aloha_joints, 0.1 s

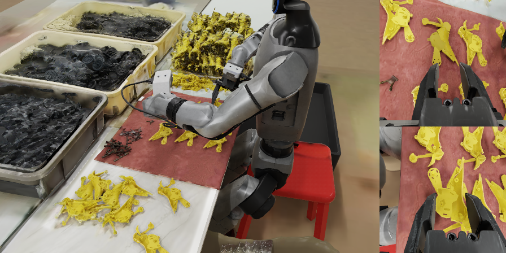R joints 4 -67 36 -36 11 16 29, 166 -93 45, 25 65 -72, 97 -12 23, 39. L joints -54 24 -52 33 -29 28 -62, 288 -41 46, -13 -79 -60, -96 -5 28, 29. Camera 51 863 687, 17 -78 -60, -98 -21 0
[-0.938, 0.426, -0.908, 0.574, -0.508, 0.480, -1.079, 0.35, 0.071, -1.162, 0.622, -0.633, 0.189, 0.272, 0.506, 0.46]

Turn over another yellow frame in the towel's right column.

[-0.946, 0.473, -0.843, 0.587, -0.620, 0.568, -1.195, 0.36, 0.176, -1.199, 0.549, -0.589, 0.108, -0.021, 0.397, 0.00]
